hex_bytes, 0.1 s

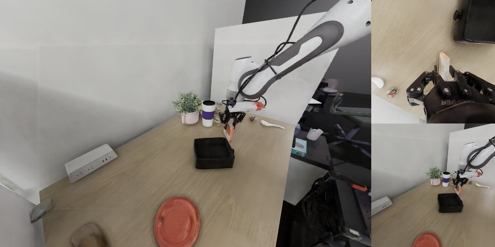R 235 390 566, 0 100 -1, -100 0 -6, 43. Camera 463, -2 53 85, 100 4 0

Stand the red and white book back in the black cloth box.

8008008008008008004DB
